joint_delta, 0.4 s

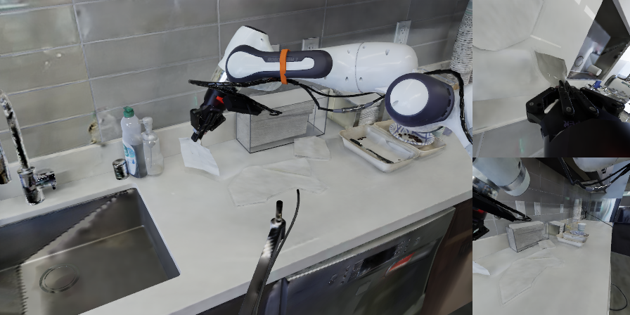R joints 13 56 36 -56 -5 122 4, 659 533 153, -2 50 -87, -48 76 44, 9. Camera -394 671 777, 81 -20 -55, -24 -97 0

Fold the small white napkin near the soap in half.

R504498497500499502503491
